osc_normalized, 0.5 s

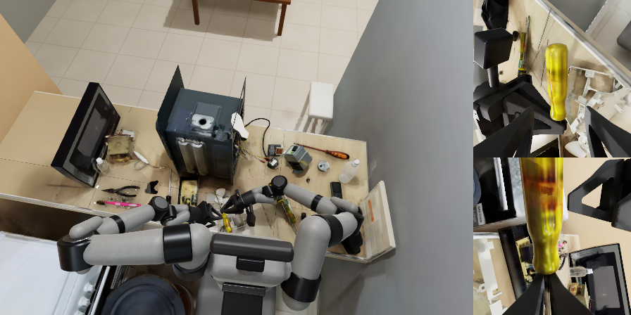R 218 96 133, -43 86 -26, 15 35 92, 4. L 165 114 180, 9 -74 -67, -44 58 -69, 42. Camera -123 33 1242, 46 3 -89, 9 -100 2

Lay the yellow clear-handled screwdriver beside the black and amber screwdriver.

[0.003, -0.004, 0.002, 0.000, 0.000, 0.000, 1.00, 0.000, 0.000, 0.000, 0.000, 0.000, 0.000, 0.06]
